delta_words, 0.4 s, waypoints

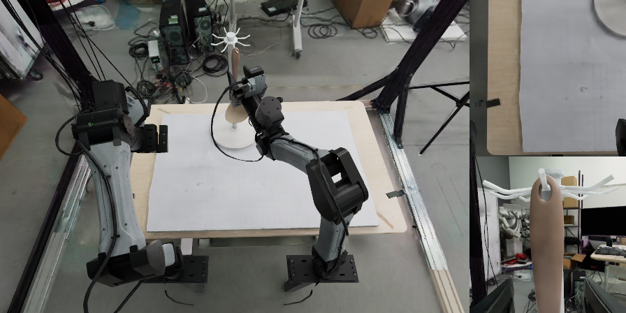R 4 554 624, -41 -30 86, 90 0 43, 50. L -240 584 397, -1 88 48, 100 -1 2, 98. Camera 897, -1 86 51, 100 1 0

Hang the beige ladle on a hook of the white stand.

R right 18 up 16 near 35 tipaway 0 open 1
